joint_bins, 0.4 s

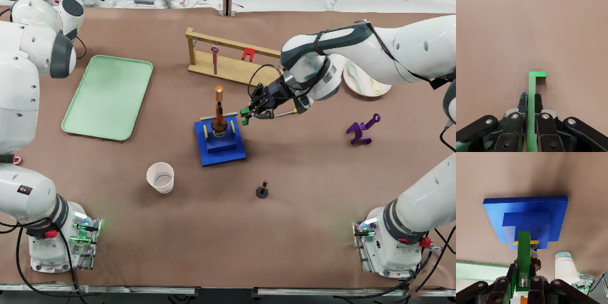R joints 24 6 19 -137 77 144 56, 336 -68 174, -14 70 -70, -98 -21 -1, 17. L joints -17 53 29 -93 26 154 -93, 724 720 24, 19 56 -80, 94 -34 -2, 7. Camera -262 6 1100, 44 -1 -90, 1 -100 2

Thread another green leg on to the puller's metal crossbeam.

128 128 128 128 128 128 128 0 141 76 90 86 103 97 188 0
